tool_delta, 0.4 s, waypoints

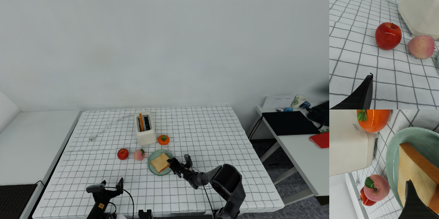R 7 888 386, -60 49 63, 29 87 -40, 32. L -307 816 255, 9 41 91, 97 -26 3, 100. Camera 942, -2 72 70, 100 3 0

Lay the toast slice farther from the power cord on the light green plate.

R493472446502500500518 L500500500
